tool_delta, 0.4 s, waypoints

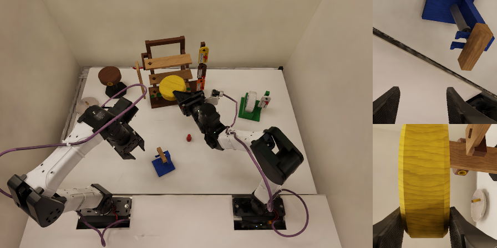R -27 720 556, -43 0 90, 16 98 8, 34. L -172 755 323, 10 98 14, 71 -17 68, 39. Camera 964, 1 86 50, 100 -1 0

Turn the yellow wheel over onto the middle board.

R496523499496500400466 L500500500500500500501
